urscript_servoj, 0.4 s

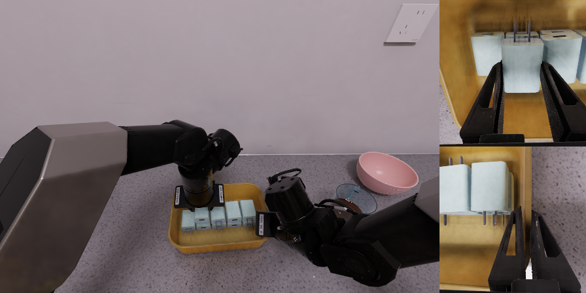R joints 40 117 -50 -24 -21 31, 372 -88 61, 66 15 -73, 5 -99 -16, 7. L joints -38 137 -118 55 13 -38, 395 72 67, 22 1 -98, 6 -100 0, 35. Camera 120 31 489, 77 -1 -64, -1 -100 0
servoj([0.7030, 2.0350, -0.8809, -0.4274, -0.3746, 0.5471]) # right
rq_move(236) # right
servoj([-0.6559, 2.3929, -2.0547, 0.9608, 0.2220, -0.6648]) # left
rq_move(161) # left

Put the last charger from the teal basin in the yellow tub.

rq_move(253) # right
servoj([-0.6560, 2.3926, -2.0509, 0.9532, 0.2229, -0.6679]) # left
rq_move(122) # left
